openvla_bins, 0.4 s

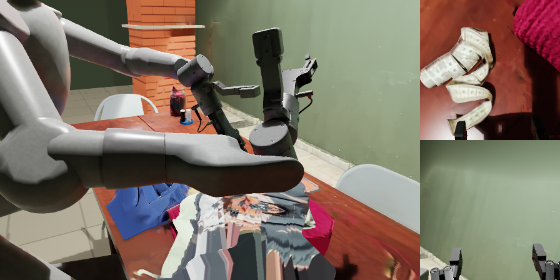R 164 -154 673, 24 -68 69, 89 -14 -44, 70. L 77 40 897, 48 87 5, -48 31 -82, 64. Camera 438, 1 -93 -36

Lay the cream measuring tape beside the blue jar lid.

128 128 128 128 128 128 255 142 117 138 122 135 120 230
